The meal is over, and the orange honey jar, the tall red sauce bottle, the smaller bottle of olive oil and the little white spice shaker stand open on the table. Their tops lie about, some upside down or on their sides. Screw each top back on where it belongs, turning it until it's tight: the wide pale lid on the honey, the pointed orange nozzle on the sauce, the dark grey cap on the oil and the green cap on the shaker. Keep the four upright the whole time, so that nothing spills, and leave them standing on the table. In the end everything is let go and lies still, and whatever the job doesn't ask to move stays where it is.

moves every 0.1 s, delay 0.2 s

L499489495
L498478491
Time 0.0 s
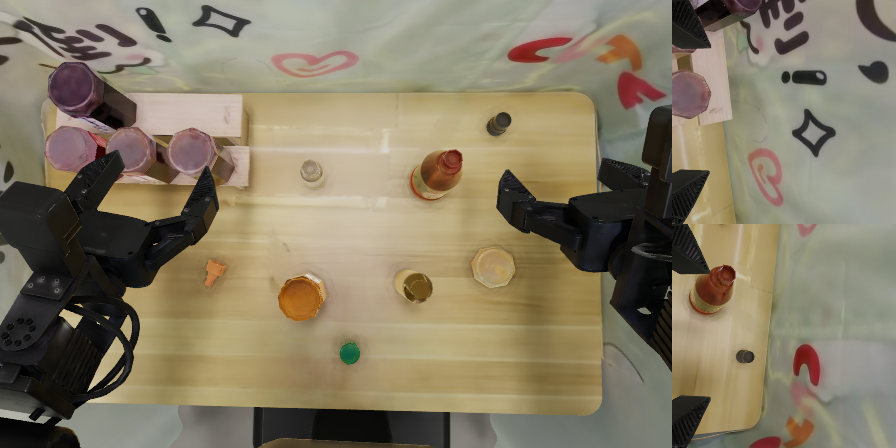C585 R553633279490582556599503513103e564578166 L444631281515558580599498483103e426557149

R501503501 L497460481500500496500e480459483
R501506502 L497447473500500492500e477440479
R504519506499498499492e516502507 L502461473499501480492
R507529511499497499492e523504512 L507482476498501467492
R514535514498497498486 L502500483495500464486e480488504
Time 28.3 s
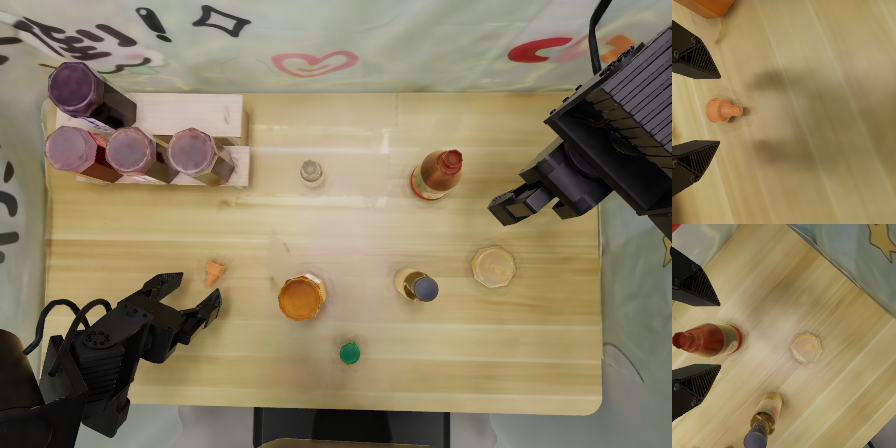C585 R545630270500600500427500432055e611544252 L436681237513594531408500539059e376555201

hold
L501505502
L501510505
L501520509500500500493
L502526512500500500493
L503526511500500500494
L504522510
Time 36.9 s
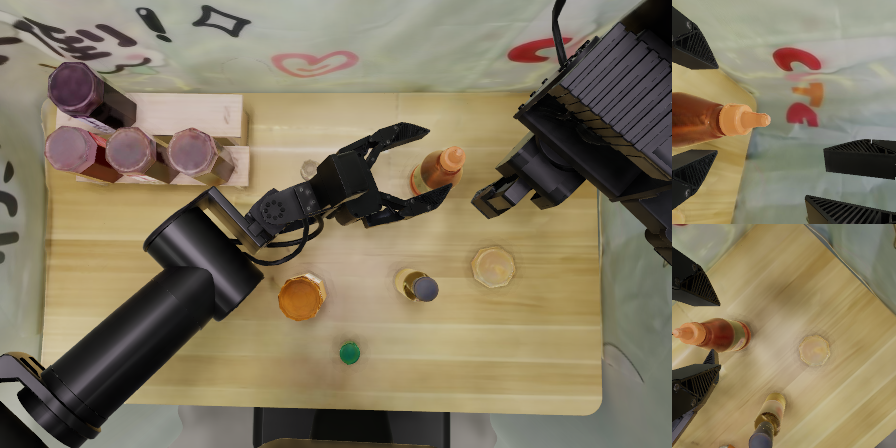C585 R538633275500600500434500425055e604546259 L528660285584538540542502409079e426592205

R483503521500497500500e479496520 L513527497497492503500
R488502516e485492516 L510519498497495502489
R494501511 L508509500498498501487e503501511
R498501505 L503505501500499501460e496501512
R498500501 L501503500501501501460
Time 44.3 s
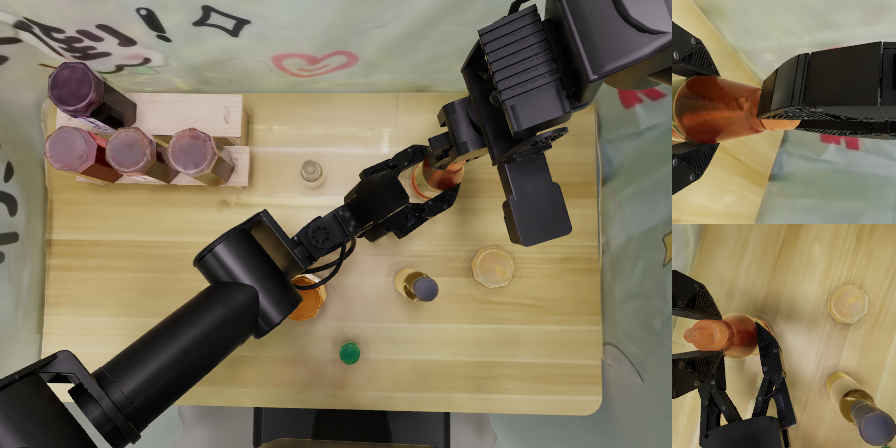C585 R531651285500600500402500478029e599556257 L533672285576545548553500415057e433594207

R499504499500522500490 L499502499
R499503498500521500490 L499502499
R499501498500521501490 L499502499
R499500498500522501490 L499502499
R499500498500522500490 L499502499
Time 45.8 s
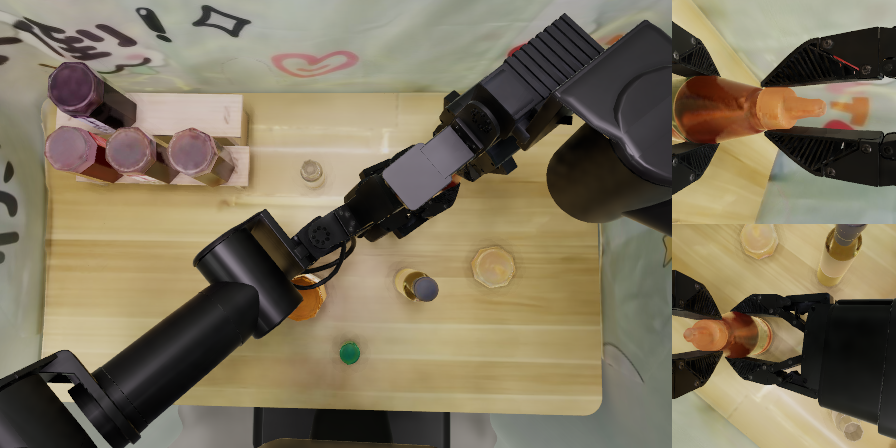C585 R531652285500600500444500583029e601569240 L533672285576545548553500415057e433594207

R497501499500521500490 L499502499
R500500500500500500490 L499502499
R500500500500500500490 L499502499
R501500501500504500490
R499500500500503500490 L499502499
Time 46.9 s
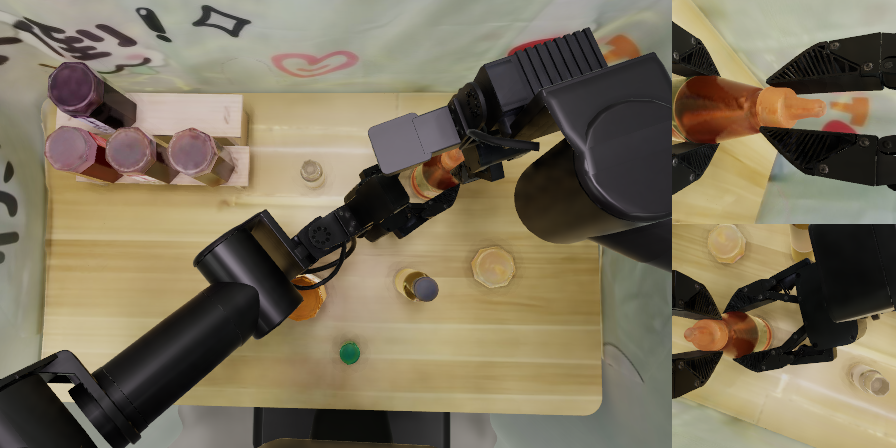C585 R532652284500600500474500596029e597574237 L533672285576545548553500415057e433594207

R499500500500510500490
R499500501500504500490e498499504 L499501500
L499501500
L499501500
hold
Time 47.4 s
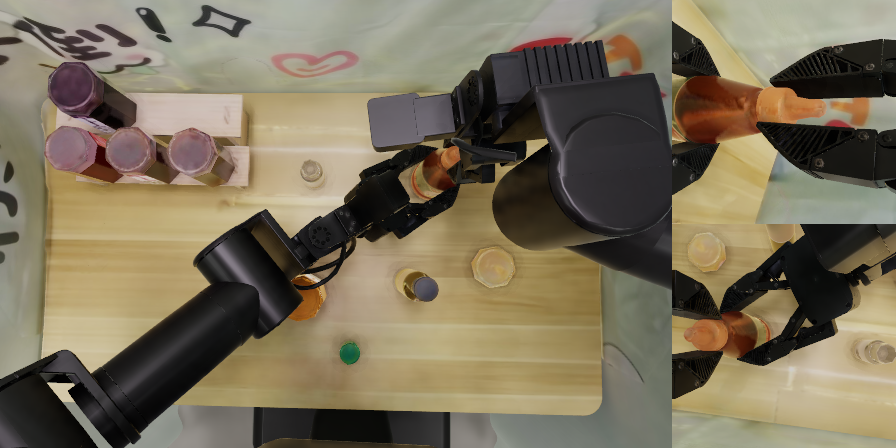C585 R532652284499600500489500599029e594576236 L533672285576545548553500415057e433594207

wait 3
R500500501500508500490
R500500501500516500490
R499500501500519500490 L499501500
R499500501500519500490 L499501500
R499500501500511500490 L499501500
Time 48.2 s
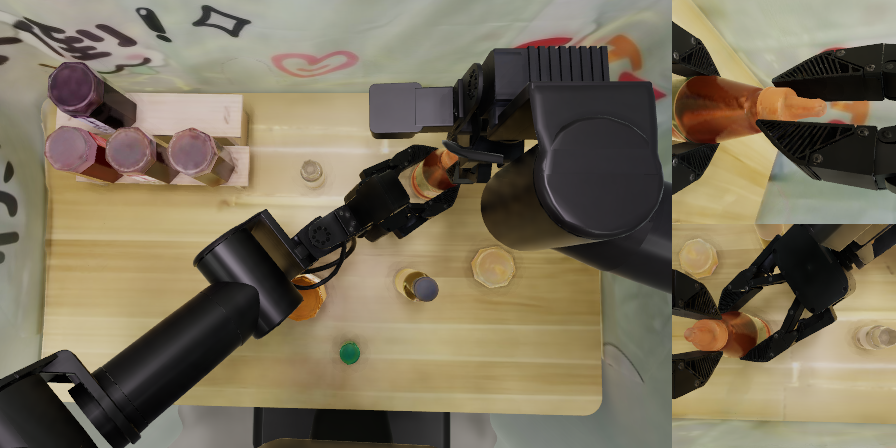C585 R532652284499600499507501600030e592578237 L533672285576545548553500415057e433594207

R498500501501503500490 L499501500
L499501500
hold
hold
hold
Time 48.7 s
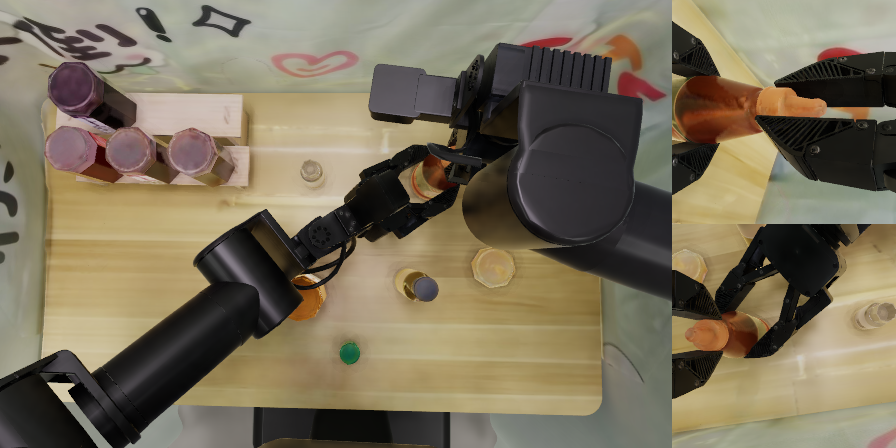C585 R532652284500600500516501599029e589579237 L533672285576545548553500415057e433594207

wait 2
R499499501500500500516 L499501499499500500518
R499499501500500500516 L499501499499500500518
R499499501500500500515 L498501499500500500516
R499499502501500500506 L501497501501500499507
R501499502501500500512 L493490495500499499506e482497498
R503498501500499500511 L484484489499499499505e471494491
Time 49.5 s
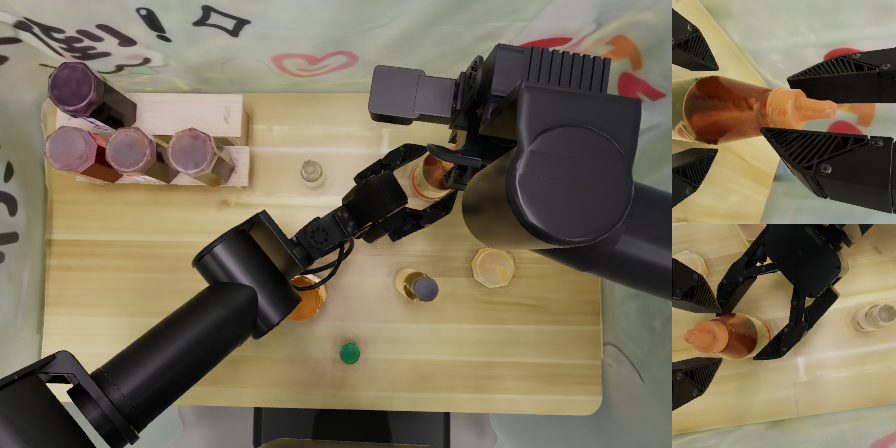C585 R532652284500600499516501599044e590579237 L532674284575546547553500415074e430593205

R512496496498497500522 L465483474495499499510
R519494493496495500517 L449484465491496498508
R524493492496494500519 L440488459490495499508
R525493492496493500511 L440489457489495499505
R525494490495492500511 L440489458488494499505
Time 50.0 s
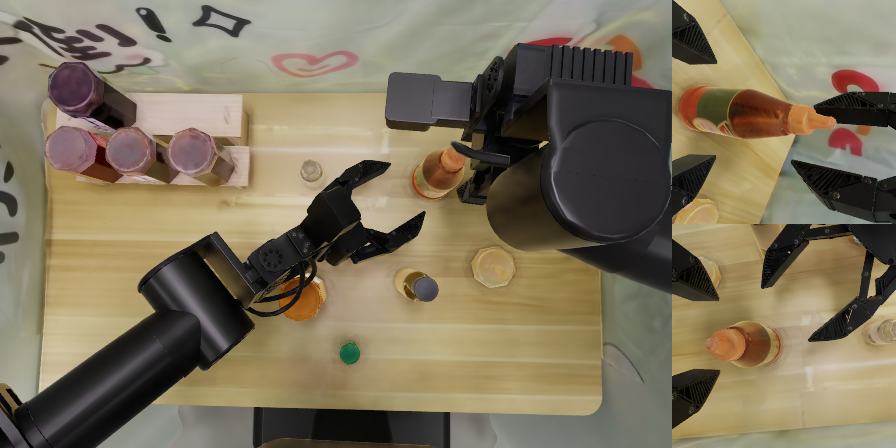C585 R538651280500600493509507599069e596576235 L513668272573550547559490420085e413586196

R525495490495491500507 L439489459487493500500
R524497490495489500509 L439489458486493501500
R524498490495487501506e524476499 L439489458485492502500e461452478
R522501489494482502508e524474500 L439489459483490503500e464448483
R523503492494478502505 L440488459481489504500
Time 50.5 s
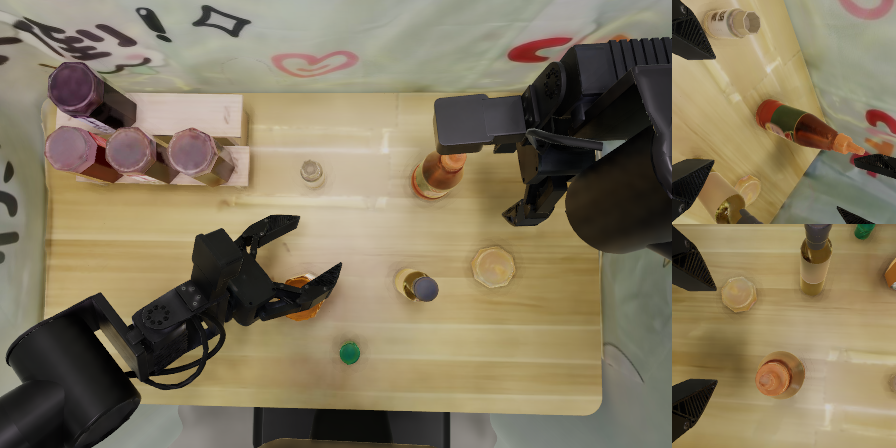C585 R549650273501598481489519598083e607568232 L482663252566562543569472433090e391565184

R520511489492472505507 L441486460478486507505
R518516488491467508500 L442485461476483510505
R514521488491464510505 L453485466476483511505
R509525490492462511500 L460486470477482512500
R503528490492462513500 L469485478480481513500e493475502
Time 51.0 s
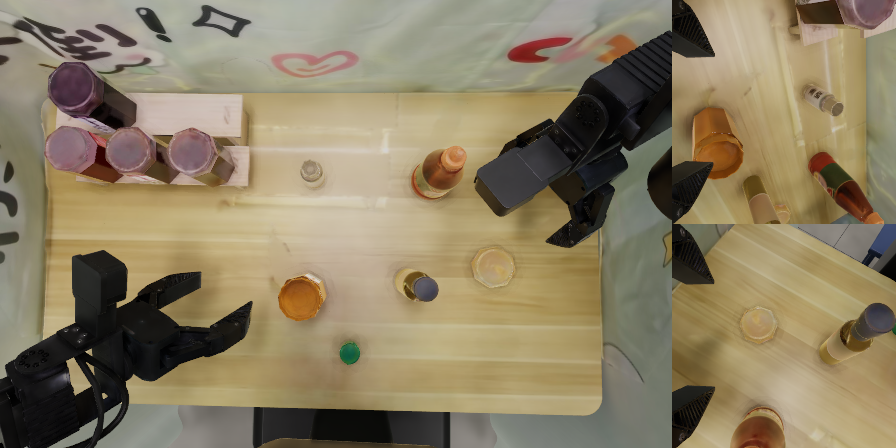C585 R557656264503594467436527572092e612561234 L451659235544585530589464472094e375542184

R500529491491463514500 L474487480480481514500e500488492
R499530492492464515500 L478487489483479514500
R497532493492464516500 L480487496487479516500
R498533491493470513500 L486489499491483514500
R497533490494476511500 L492491502493486510500
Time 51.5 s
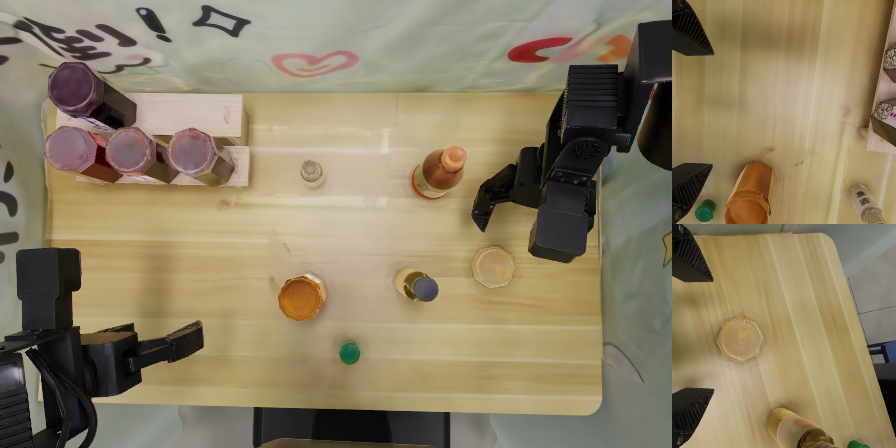C585 R557671256505589454401510509093e601566245 L434653223509599506598490516095e373534185

R499524491497487506500 L497494505497491505500
R499515495499496501500 L502497508501496501500
R501508498 L503498504
R499503499 L503498503
L503498503
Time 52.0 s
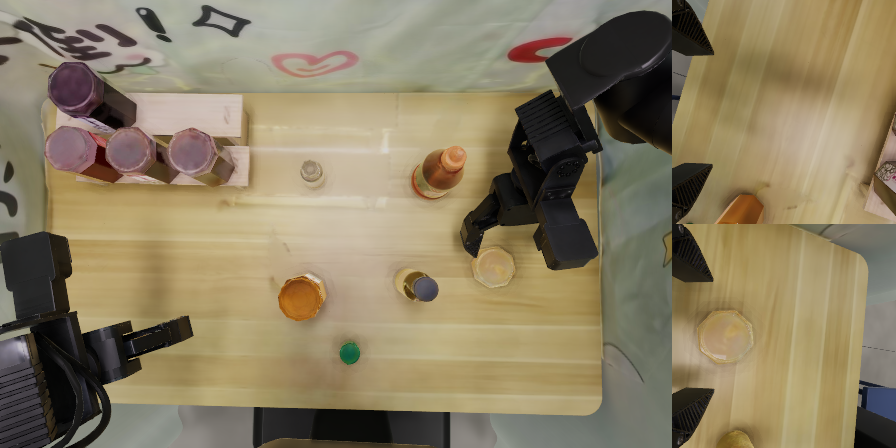C585 R557682252507587451401500487093e587571252 L431652223499600499596501529095e374538183

L502499503
L502499503
L502499504
L502498504
L502498503
L502499503
L503499503
L502499503
L502499503
L502499503
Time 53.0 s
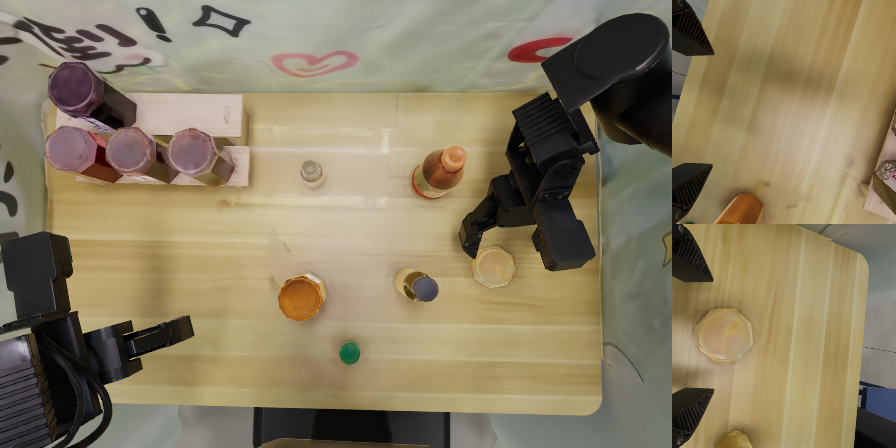C585 R557682252507587451401500487093e586571253 L432651223499600499596501529095e375538183

L502499503
L501499503
L501499503
L501499502
L502499502
L502499502
L502499502
L501499502
L501499502
L501499501
L502499501
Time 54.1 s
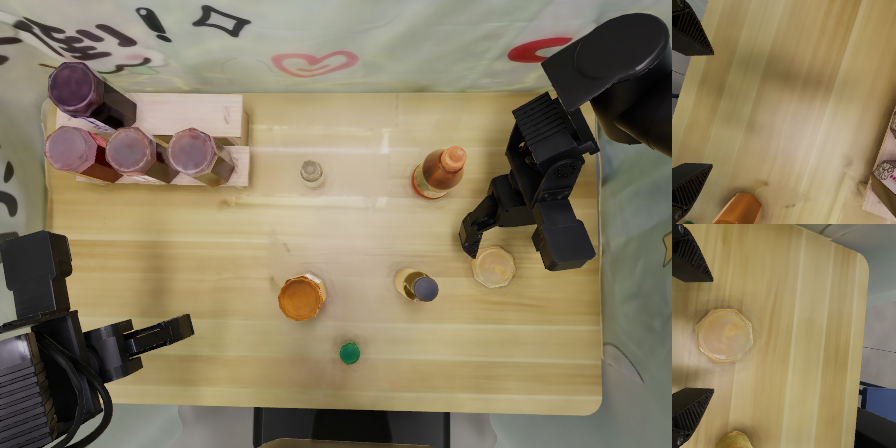C585 R557682252507587451401500487093e586571252 L432651224499600500596501529095e375538183

L502499501
L502499501
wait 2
R500505498501500500500
R500510496502500500500
R499518489503500501496
R500525486504500501500
R501523484
R500520485
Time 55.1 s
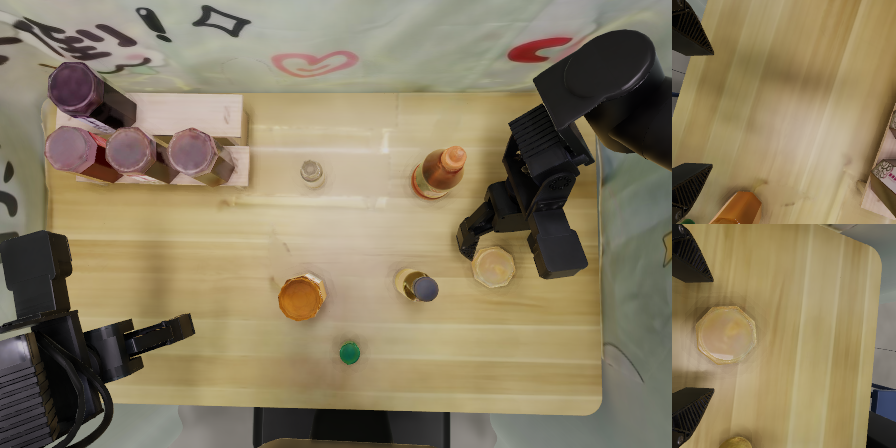C585 R557689251506590456401500487091e586573251 L432651224500600500596500529095e375538183

R500514490499500500491
R500508493499500500491
R501504496500500500460
R500502497500500500460
R500501497500500500460
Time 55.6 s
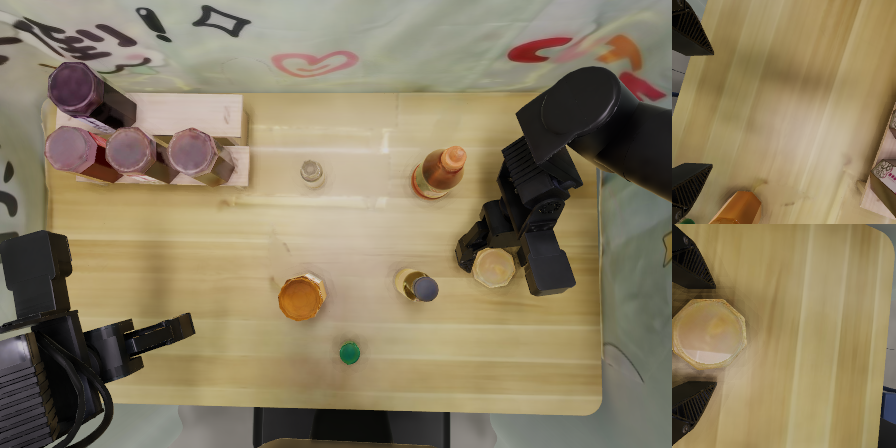C585 R557696247506590456401500487075e584575249 L432651224500600500596500529095e375538183

R500501498500501500460
R501500498499500500460
R501500498499500500460
R501500498
hold
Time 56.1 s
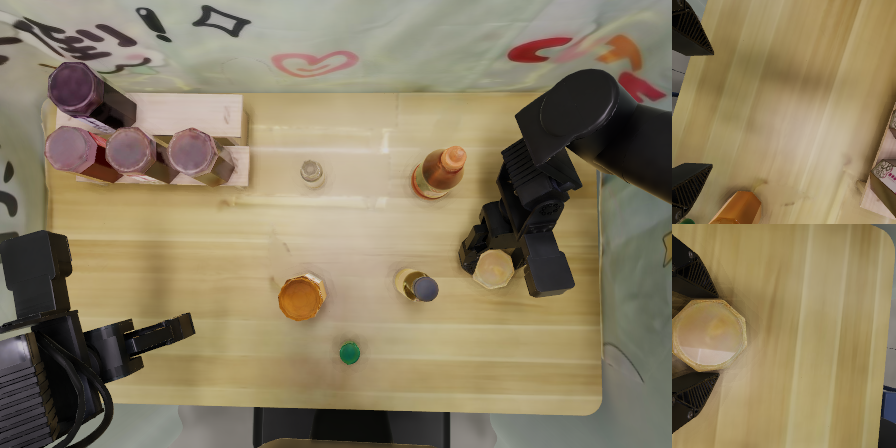C585 R557696246506589455401500487069e584575249 L432651224500600500596500529095e375538183

hold
R499488500
R498476501
R495456505
R493442506501501500490
R484439512502503500490
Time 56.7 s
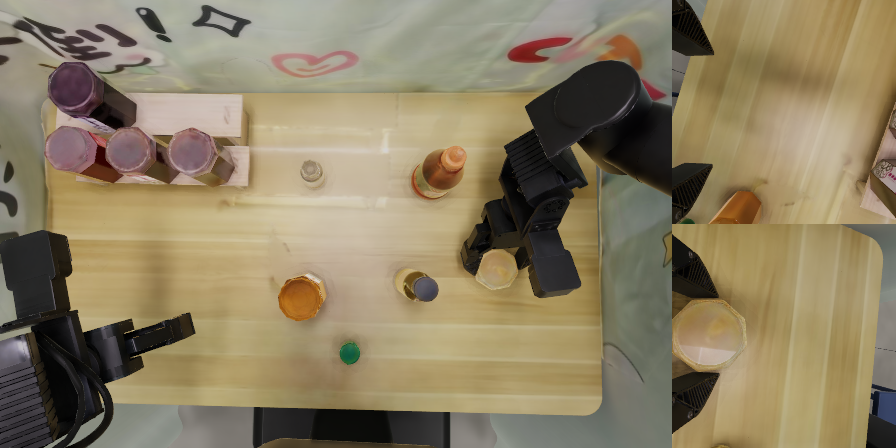C585 R556686247507589455401501487069e590572248 L432651224500600500596500529095e375538183

R476441516501505500490
R462450524502508500490
R455460529503510499490
R444468526503513499490
R438474523503515499490
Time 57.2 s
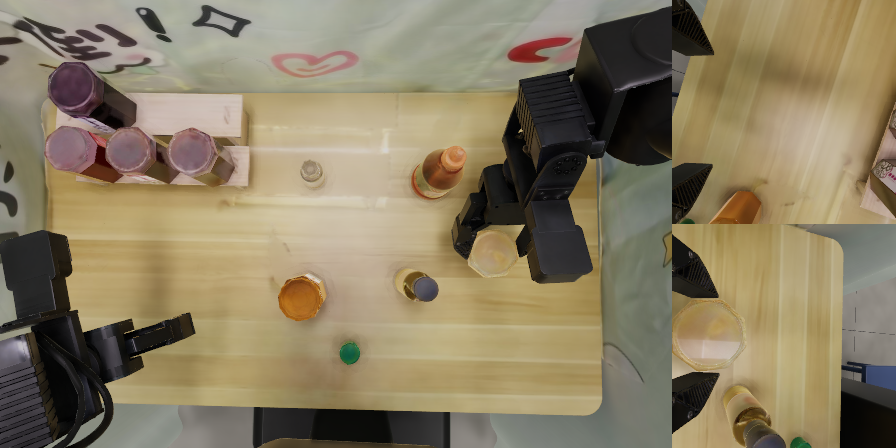C585 R542659255503590456400503499069e599567246 L432651224500600500596500529095e375538183

R434481509502519501490
R432485499502523501490
R434492481501526502490
R435496470501527503490
R441503458498528504490
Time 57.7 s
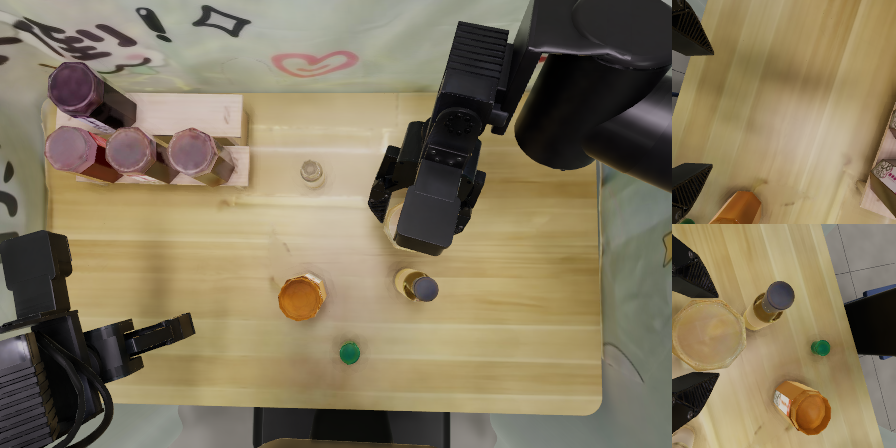C585 R510650260488592463408504538069e591573245 L432651224500600500596500529095e375538183

R442505452497527505490
R456513457497522504490e485521466
R465518461496516505490
R484520479497508502490
R495518488498502500490
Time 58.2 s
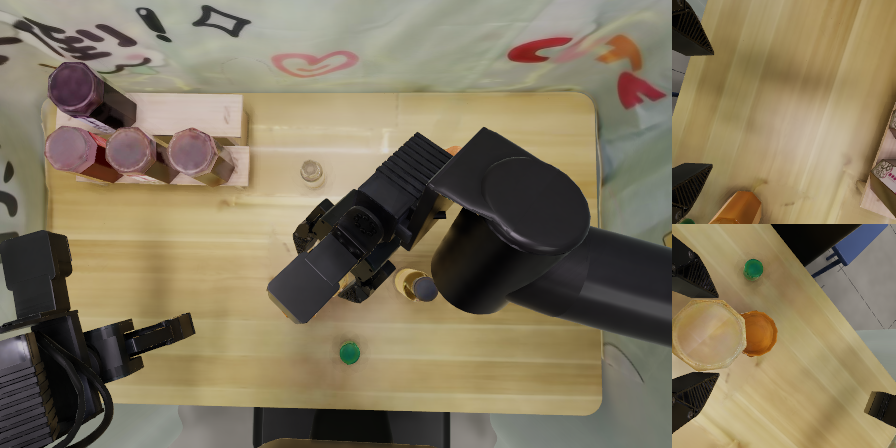C585 R485655243467590471432499574069e586583232 L432651224500600500596500529095e375538183

R500510498
R500503497
hold
hold
R498501497
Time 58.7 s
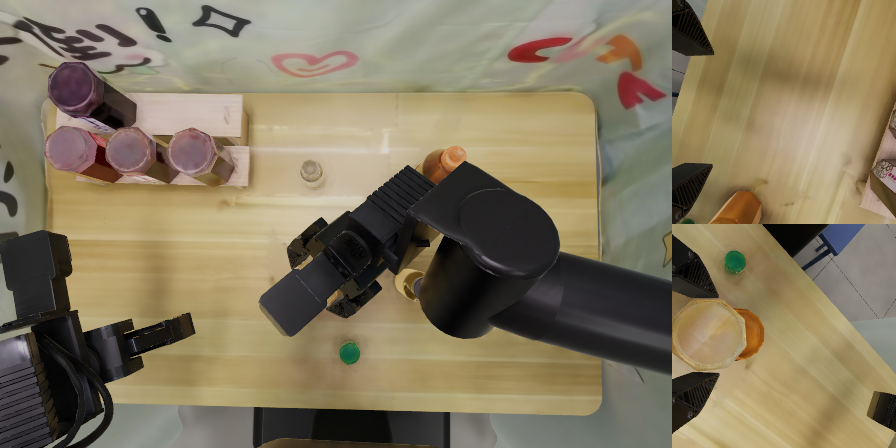C585 R484660240467590471434500575069e584585228 L432651224500600500596500529095e375538183

R497502496
R496503496
R497503497
R496502496
R497503496
R496503496
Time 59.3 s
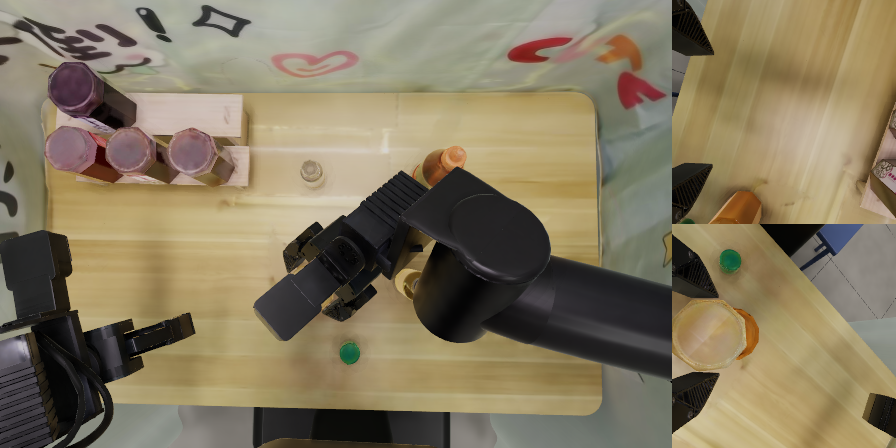C585 R482661239467590471434500575069e582586228 L432651224500600500596500529095e375538183

R497503496
R496502496
R497502496
R498502498
R498502498
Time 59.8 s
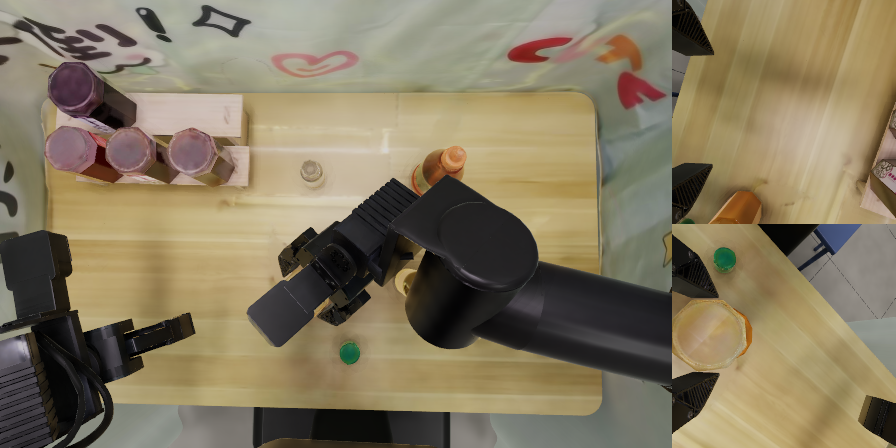C585 R481661237467590471434500575069e581586227 L432651224500600500596500529095e375538183

R497503497
R497503496
R497504496
R497504496
R497503496
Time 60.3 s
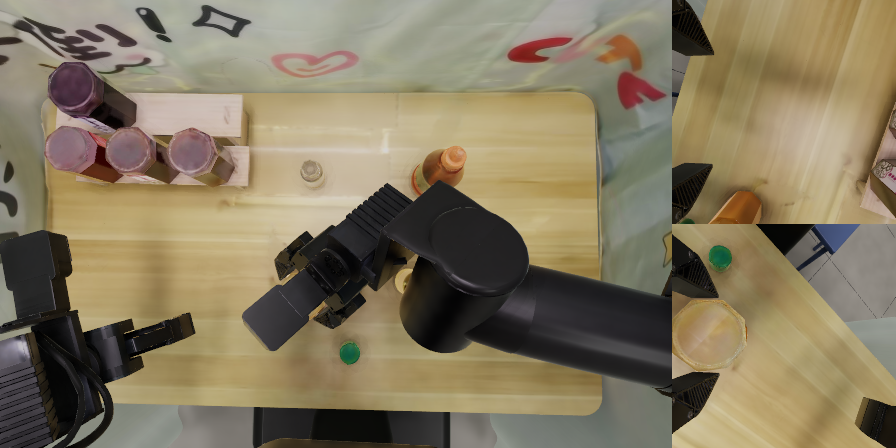C585 R479663236467590471434500575069e580587227 L432651224500600500596500529095e375538183

R497503496
R497503497
R497503497
R498504498
R499505498
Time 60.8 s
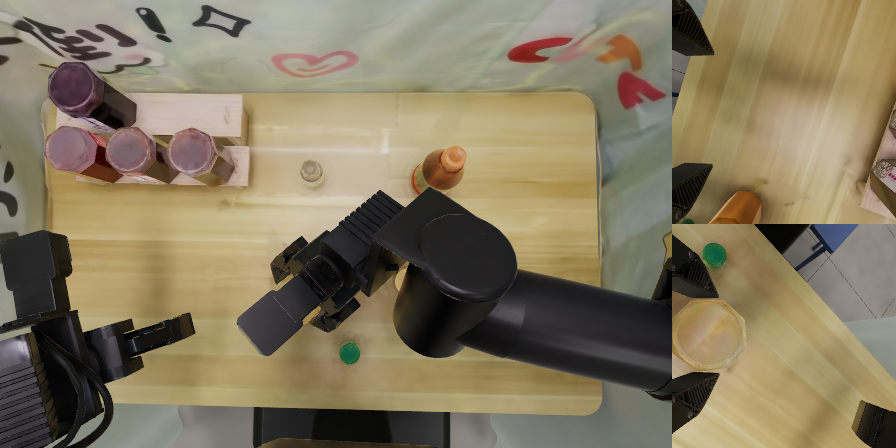C585 R478664234467590471434500575069e578588226 L432651224500600500596500529095e375538183

R500506499
R500505499
R500505498
R500505498
R500505498
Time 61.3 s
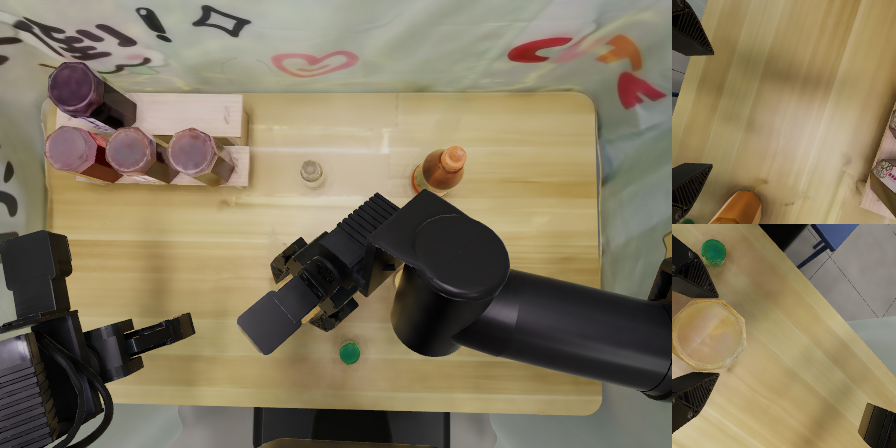C585 R478666234467590471434500575069e578588226 L432651224500600500596500529095e375538183

R500504499
R500505499
R499504499
R499503499
R500504499
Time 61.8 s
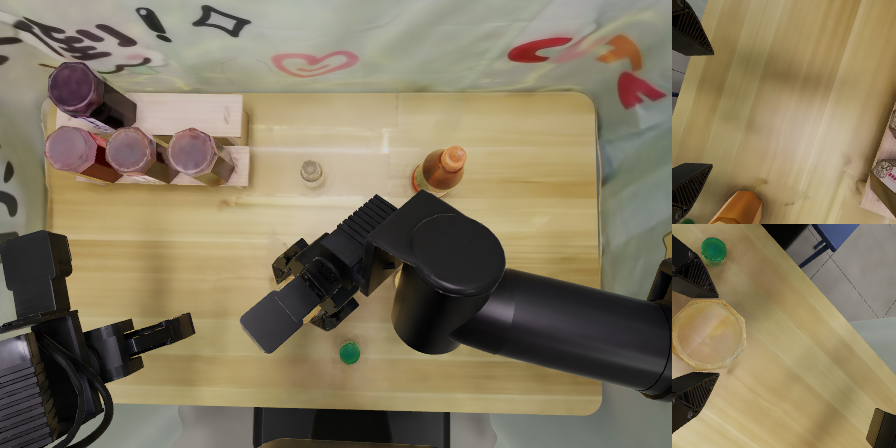C585 R478669234467590471434500575069e577588226 L432651224500600500596500529095e375538183

R500503499
R499503499
R499504499
R500504499
R500501499
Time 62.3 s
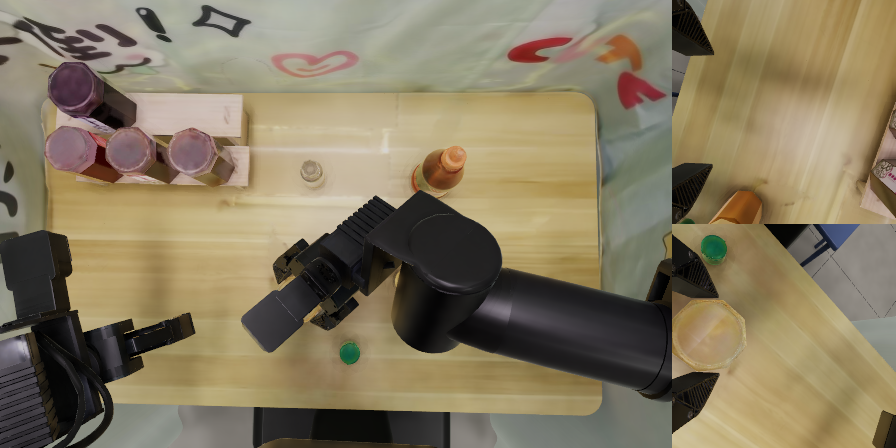C585 R478670234467590471434500575069e577588226 L432651224500600500596500529095e375538183

R499500499
hold
hold
R500500500499500500514
R500500500499500500514
R500499500500500500512
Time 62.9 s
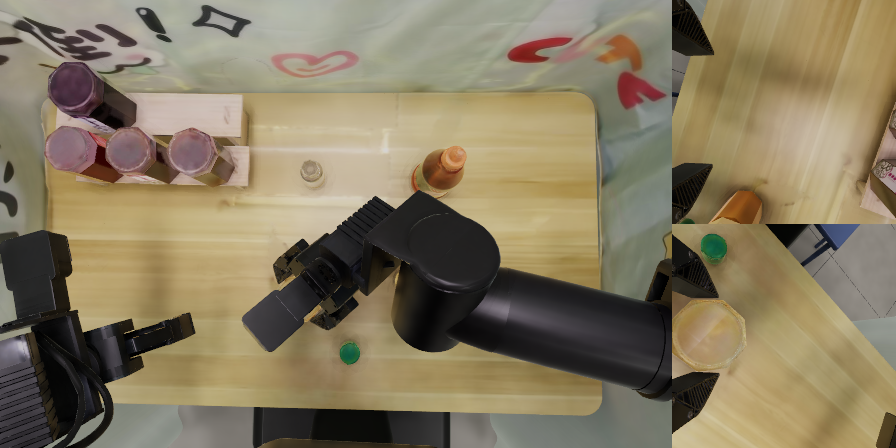C585 R478671234467590470434500575070e577588226 L432651224500600500596500529095e375538183

R500499501500500500506
R502492502501501500500 L500490501
R503485503 L501480502
R503490504508511507506 L516474518500497500500
R502499505515521514506 L530473533500494500500
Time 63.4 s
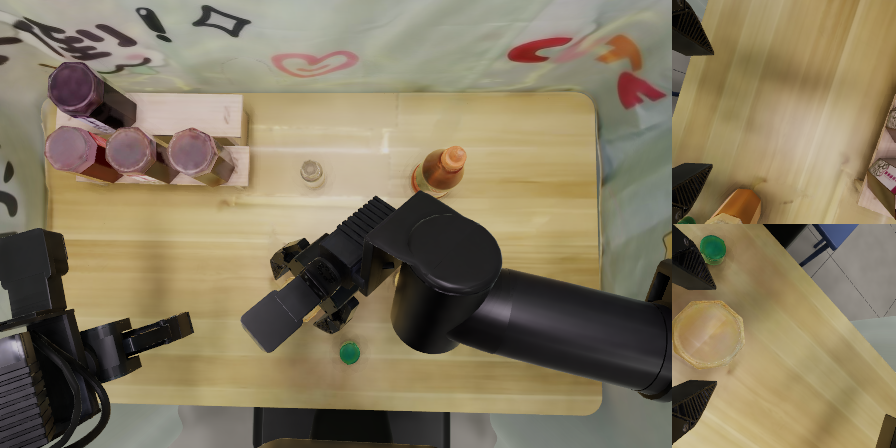C585 R478668234467590471434500575082e579587222 L432647225500600500595500530095e375541184

R506512493513526516506 L541480549502493499500
R503518490512528517500 L544489552503492498500
R504522489508530518500 L546499546504492498500
R506526488503530518500 L548504537504493498500
R505528491498530520500 L548514517502495498500e511531554
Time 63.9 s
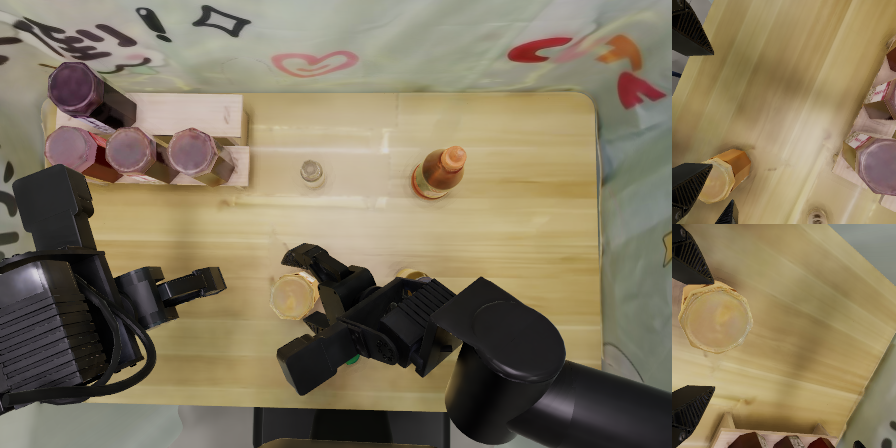C585 R475671238436575518482463591090e588585203 L448640241498600498591502542095e382558191

R503528493494530522500 L541522505502498500500
R504528495489529522500 L540531490501498500500
R503527496486527524500 L541535479e534530495
R503523498488521520500 L535532473e530523489
R504521499490516515500 L528527476499499500500
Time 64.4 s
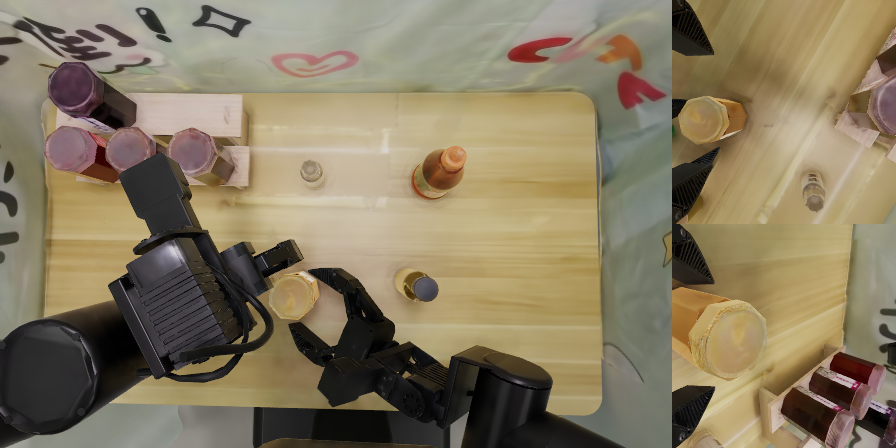C585 R475681235427549547545482588090e578587191 L470653241500600501587500549095e393575202

R502513502494510510489 L516518484
R502509501496505505489 L510511487
R502504503498502501460 L503505495
R501502503500501500460 L501502497
R501500503500501500460
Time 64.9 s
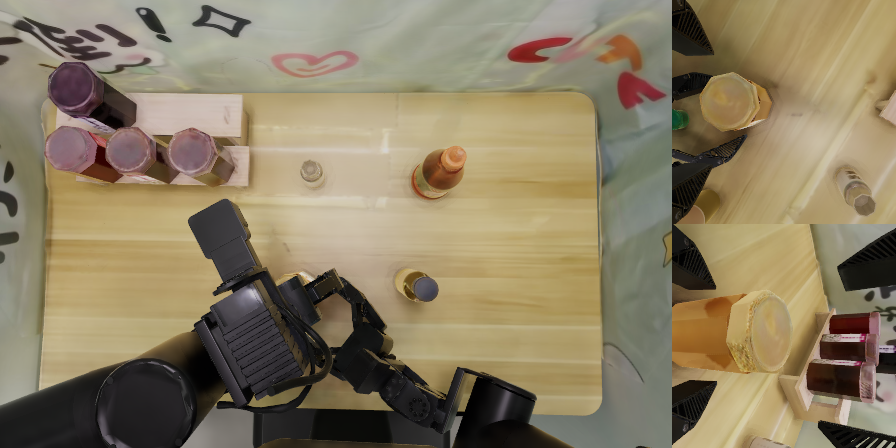C585 R476687235428543554560500580074e563591193 L478660234500600500587500550095e402581199

R501501502500500500460
R502501501500500500460
R502501501500500500460
R501501501
R502501501
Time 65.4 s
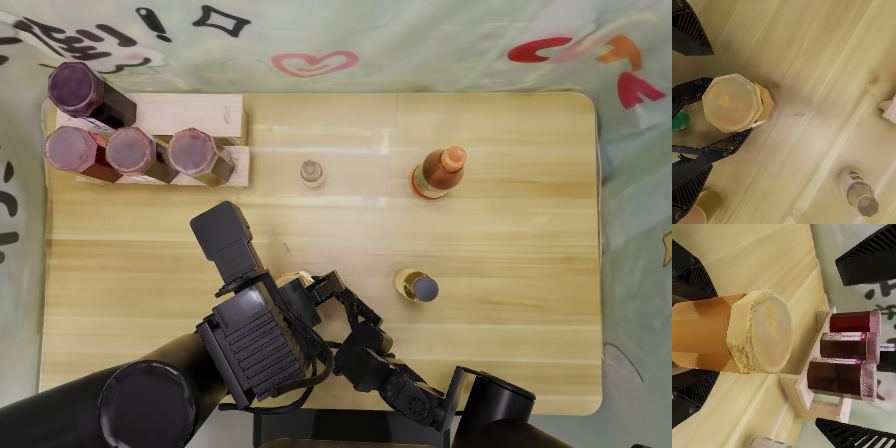C585 R476687235427543554560501580064e562591194 L478660234500600500587500550095e402581198

R502501501
R501501501
R501501501
R501501501
R501501501
R501501501
R501501501 L496507502
L491513504
L491522503
L495529503
L498523501500500500486
L499514500500500500486
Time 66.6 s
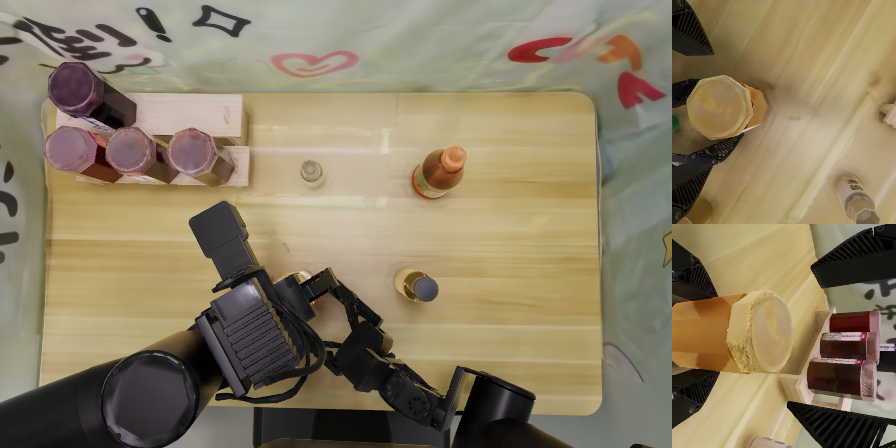C585 R476687235427543554560501580064e562591194 L476669235500600500587500550095e401581199

L500506500500500500460
L500502500499501500460
L501500501500501500460
L501501501500500500460
L501501500500500500460
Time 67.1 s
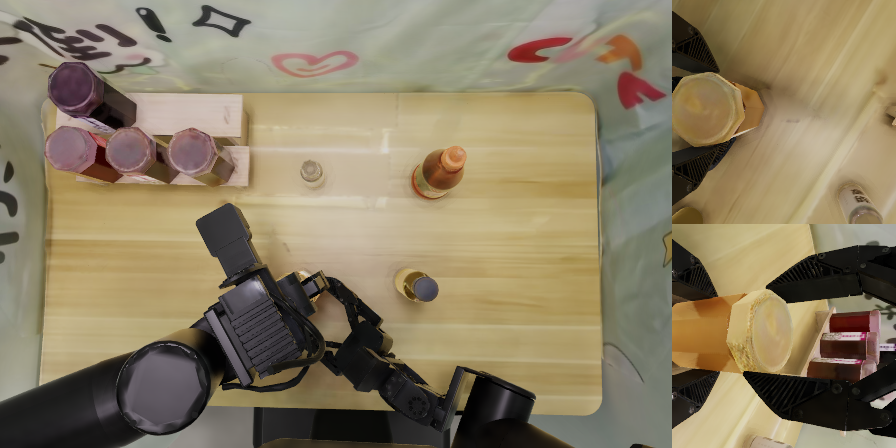C585 R476687235427543554560501580064e562591194 L475672235500600500587500550070e402582199

L501500500500500500460
hold
L500501500500510500490
L500500500500519500490
L500500501500523500490
L500498501500523500490
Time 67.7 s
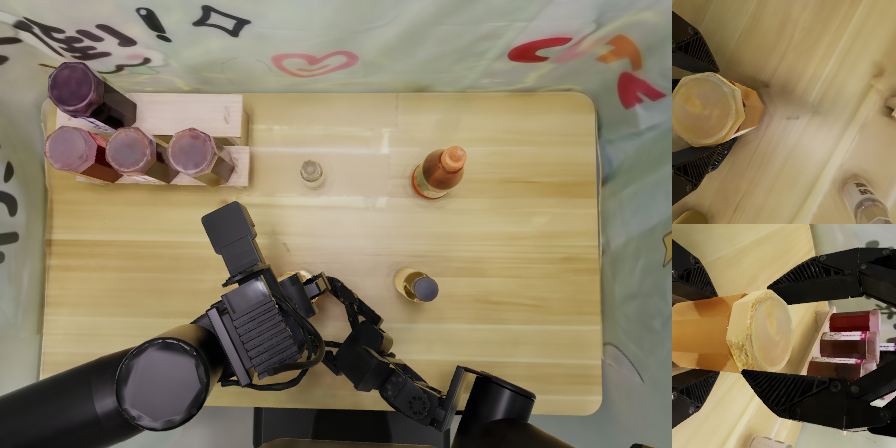C585 R476687235427543554560501580064e562591194 L476672235499600500592500538070e401581202

L500499501500523500490
L501501501500523499490
L501503501500523499490
L501501501500524500490
L500500500500500500490
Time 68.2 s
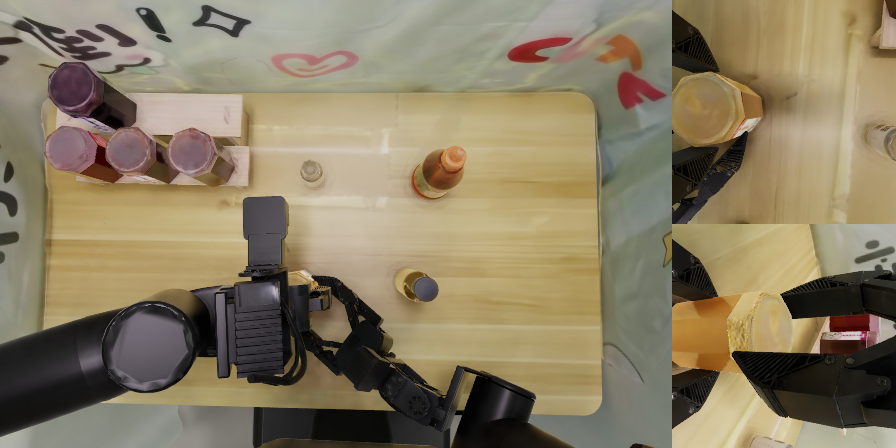C585 R476687235427543554560501580064e562591194 L475672235500600500600500498070e398580211

L500500500500500500490
L500500498500505500490
L500500499500504500490
hold
hold
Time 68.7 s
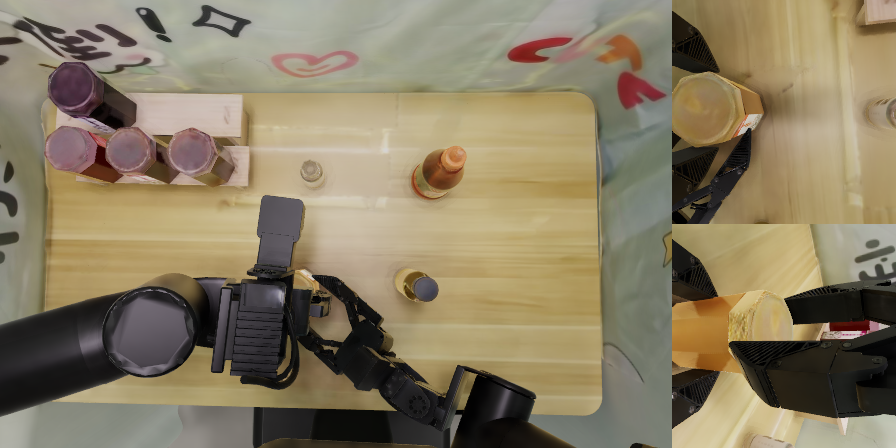C585 R476687236427543554560500580064e562591194 L475673235499600501599501490070e398580216

L500500499499510500490
L500500499499519500490
L500500499500522500490
L501500499500522500490
L501500499500522500490
L501500500499522500490
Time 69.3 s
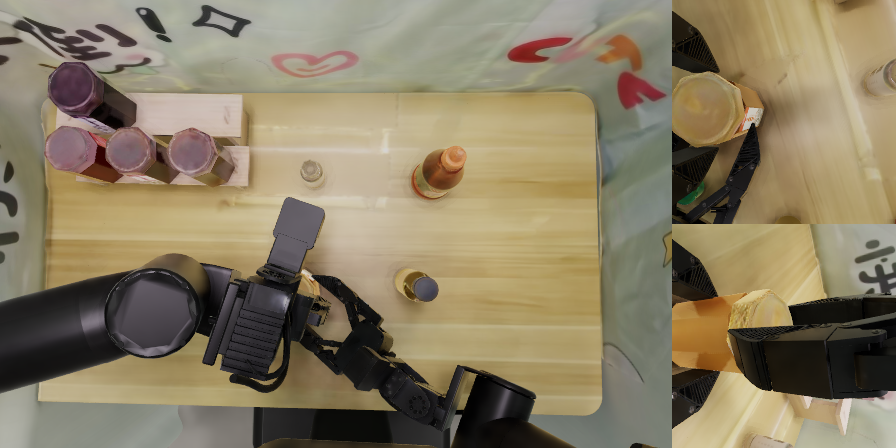C585 R476687235427543554560500580064e562591194 L475673235499600501592501462070e398580221

L501500500499522500490
L502500500500522500490
L502500500500522500490
L502500499499522500490
L500500500500500500490
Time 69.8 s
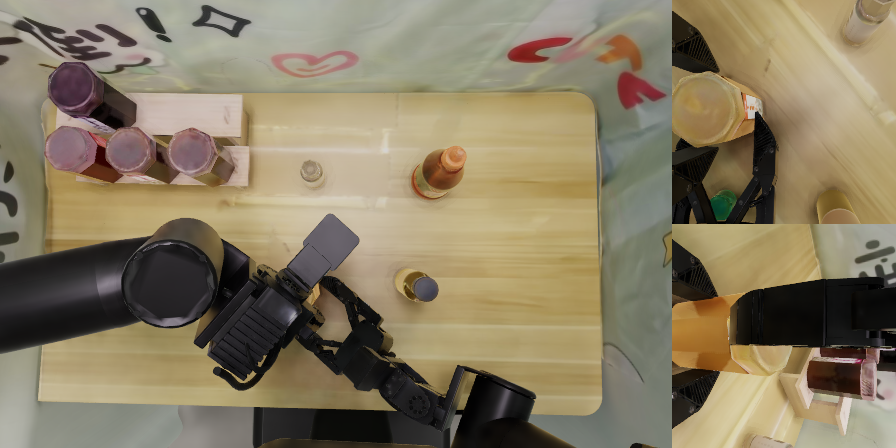C585 R476687235427543554560500580064e562591194 L475673235499600501570501429070e401580230

L500500500500500500490
L499499498500504500490
L500499499500503500490
hold
hold
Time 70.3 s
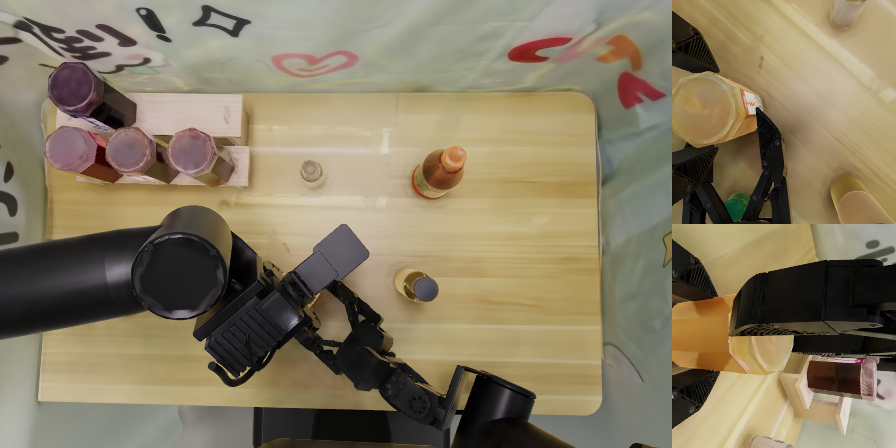C585 R476687235427543554560500580064e562591194 L475673235499600501565501424070e403579233

L500499499499508500490
L500499499499514500490
L501499500500517500490
L501499501500517500490
L501499500500517500490
L502499500500517500490
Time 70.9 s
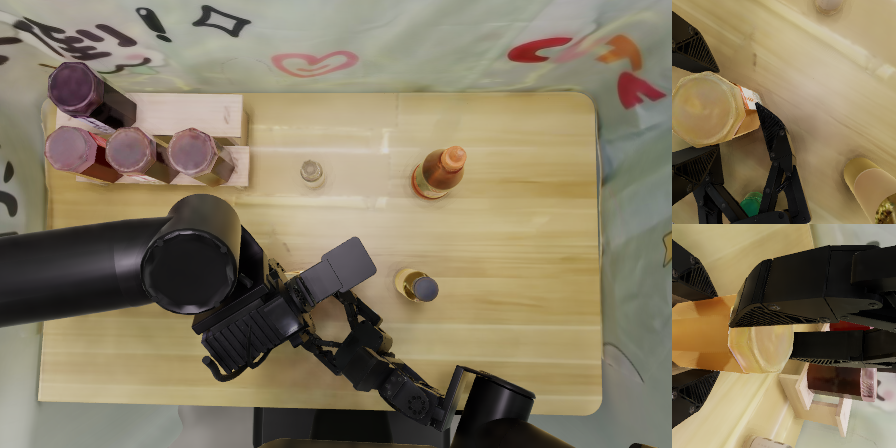C585 R476687235427543554560501580064e562591194 L474673235499600501547501412070e404579237

L502499500500511500490
L502499500500504500490
hold
hold
hold
